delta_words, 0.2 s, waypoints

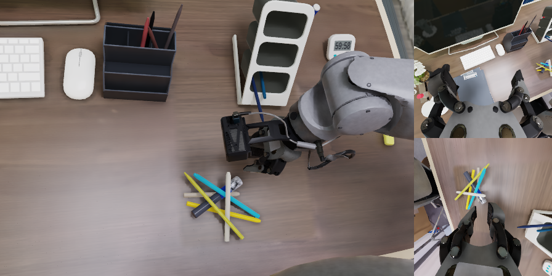R 231 687 179, -36 91 -21, -8 19 98, 24. L -287 434 168, 19 57 80, 97 3 -26, 121. Camera 802, 21 93 30, 98 -22 0

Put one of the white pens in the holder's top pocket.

R left 7 down 2 near 7 tipaway 7 ccw 17 tipright 1 open 1
